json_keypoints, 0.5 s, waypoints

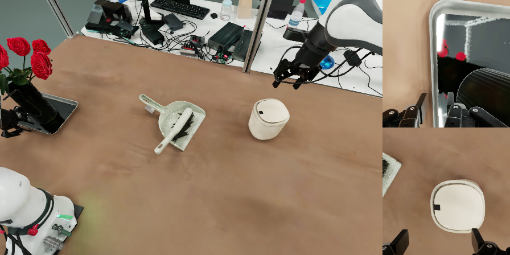R 624 -134 267, -13 22 -97, 47 -84 -26, 85. L 282 875 28, 35 3 -94, 94 3 35, 28. Camera 21 10 798, 53 18 -83, 32 -95 0
{"right": {"points": [639.5, -160.5, 382.6, 599.5, -89.8, 280.0, 648.7, -178.0, 253.2]}, "left": {"points": [239.9, 871.6, 140.6, 304.2, 875.2, 36.6, 259.6, 874.0, 19.8]}}

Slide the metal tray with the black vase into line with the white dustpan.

{"right": {"points": [639.5, -160.5, 382.5, 599.6, -90.1, 279.8, 648.6, -177.9, 253.2]}, "left": {"points": [239.9, 873.7, 134.5, 304.7, 875.3, 30.7, 260.0, 874.2, 13.8]}}
